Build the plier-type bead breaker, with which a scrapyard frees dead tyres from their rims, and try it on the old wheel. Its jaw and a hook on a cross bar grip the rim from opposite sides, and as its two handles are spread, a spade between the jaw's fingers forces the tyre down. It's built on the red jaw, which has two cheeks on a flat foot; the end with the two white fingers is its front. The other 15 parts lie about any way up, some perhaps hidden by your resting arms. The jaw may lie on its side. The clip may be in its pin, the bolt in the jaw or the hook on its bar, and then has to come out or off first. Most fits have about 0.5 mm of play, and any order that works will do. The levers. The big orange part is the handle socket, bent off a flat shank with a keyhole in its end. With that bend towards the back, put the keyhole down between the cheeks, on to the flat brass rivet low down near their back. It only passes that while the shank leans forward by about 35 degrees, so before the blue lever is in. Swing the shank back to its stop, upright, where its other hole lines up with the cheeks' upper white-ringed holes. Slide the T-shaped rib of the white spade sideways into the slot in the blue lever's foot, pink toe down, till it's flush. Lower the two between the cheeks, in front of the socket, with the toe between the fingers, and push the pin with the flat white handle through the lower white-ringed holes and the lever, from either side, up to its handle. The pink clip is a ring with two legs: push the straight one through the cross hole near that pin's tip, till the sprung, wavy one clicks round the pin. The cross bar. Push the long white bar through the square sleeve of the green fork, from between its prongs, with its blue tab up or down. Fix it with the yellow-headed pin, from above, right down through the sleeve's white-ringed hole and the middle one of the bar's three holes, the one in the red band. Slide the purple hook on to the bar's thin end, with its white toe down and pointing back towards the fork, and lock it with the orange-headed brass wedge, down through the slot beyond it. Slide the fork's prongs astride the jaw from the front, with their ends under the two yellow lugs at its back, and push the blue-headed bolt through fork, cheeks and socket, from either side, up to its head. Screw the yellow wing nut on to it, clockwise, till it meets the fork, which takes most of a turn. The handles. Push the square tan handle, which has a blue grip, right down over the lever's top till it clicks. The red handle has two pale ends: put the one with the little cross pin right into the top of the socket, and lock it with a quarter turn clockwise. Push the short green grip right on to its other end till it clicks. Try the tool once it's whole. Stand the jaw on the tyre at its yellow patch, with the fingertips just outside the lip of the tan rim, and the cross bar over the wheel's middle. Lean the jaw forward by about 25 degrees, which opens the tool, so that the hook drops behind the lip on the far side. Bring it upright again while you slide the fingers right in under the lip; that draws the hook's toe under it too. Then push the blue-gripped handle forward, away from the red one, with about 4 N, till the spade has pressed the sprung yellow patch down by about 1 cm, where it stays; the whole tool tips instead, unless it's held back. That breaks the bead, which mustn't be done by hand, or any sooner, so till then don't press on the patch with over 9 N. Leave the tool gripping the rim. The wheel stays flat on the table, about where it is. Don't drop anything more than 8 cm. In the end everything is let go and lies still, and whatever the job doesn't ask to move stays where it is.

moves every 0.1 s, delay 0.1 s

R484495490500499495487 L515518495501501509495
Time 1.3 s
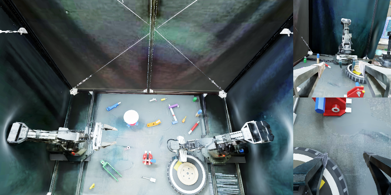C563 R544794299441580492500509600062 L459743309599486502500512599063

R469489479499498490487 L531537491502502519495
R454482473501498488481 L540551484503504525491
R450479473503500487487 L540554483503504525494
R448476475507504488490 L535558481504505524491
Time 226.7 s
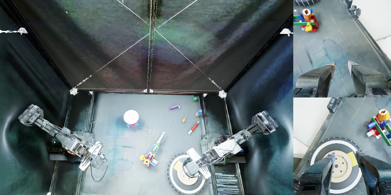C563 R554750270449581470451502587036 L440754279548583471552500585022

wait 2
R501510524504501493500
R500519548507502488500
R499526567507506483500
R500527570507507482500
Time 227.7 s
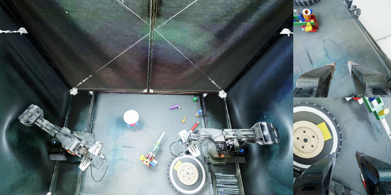C563 R556766305480597486455504589036 L440754279548583471552500585022

R500520568507505484500
R500520568508504483500
R501521570508504483500
R501520569508504483500
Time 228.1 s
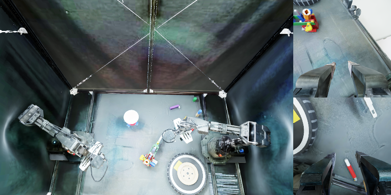C563 R556776331504600496459505591036 L440754279548583471552500585022

R501520570508504484500
R501519571509503484500
R502519571509503484500
R503519571509504483500
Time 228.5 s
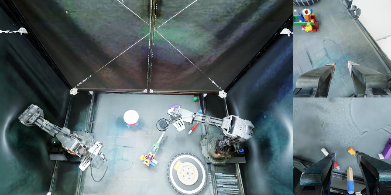C563 R557785354525597505463504593036 L440754279548583471552500585022

R503519571509504483500
R503518571509504484500
R503515564508503486500
R504511558508503487500
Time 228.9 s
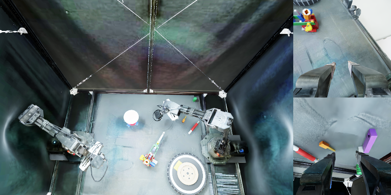C563 R557793374542590512466504594036 L440754279548583471552500585022

R503504540506502492500
R502497525504502496500
R501493514503501499500
R501491509
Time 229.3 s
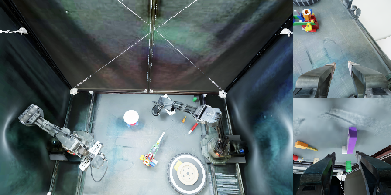C563 R557797383549586515467503594036 L440754279548583471552500585022

R501490507
R501489507
R502490506
R502491505
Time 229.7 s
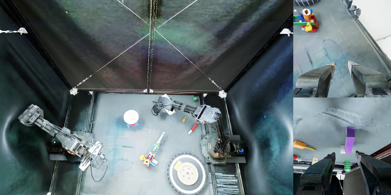C563 R557796383550585515467502594036 L440754279548583471552500585022

R501492503
R499493502
R499495501
R500496501
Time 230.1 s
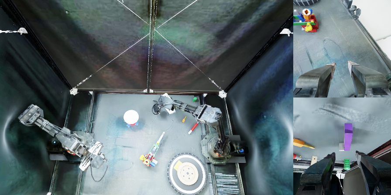C563 R558795384549586516468501595036 L440754279548583471552500585022

hold
hold
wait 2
R499493477497500506500
R498484456494499512500
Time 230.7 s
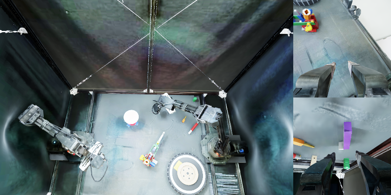C563 R558792381545588514468501595036 L440754279548583471552500585022

R497479438492497516500
R496479429492496516500
R496480426491496516500
R498481426491496516500
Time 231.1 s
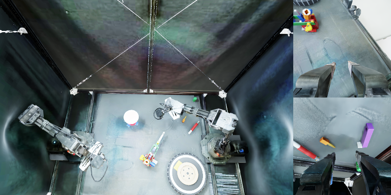C563 R557783363528596509465501594036 L440754279548583471552500585022

R499481427491497516500
R499482427490497516500
R498482427490497516500
R498483427490497516500
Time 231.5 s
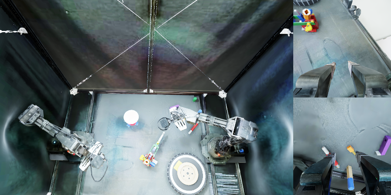C563 R556774339506600501461501592036 L440754279548583471552500585022

R498483428490497516500
R499483428490497515500
R499484428490497515500
R499484428490497515500
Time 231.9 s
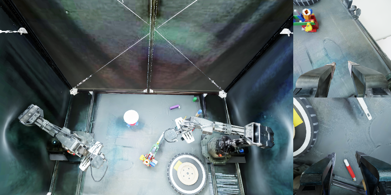C563 R555765316483598491458501591036 L440754279548583471552500585022

R499485428490497514500
R498484429490496514500
R498484429491496514500
R499485430491496514500
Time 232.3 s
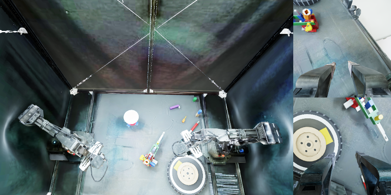C563 R555756292463591481456501590036 L440754279548583471552500585022

R499487434492496513500
R499489440493496511500
R499496458496497506500
R499502473498497503500
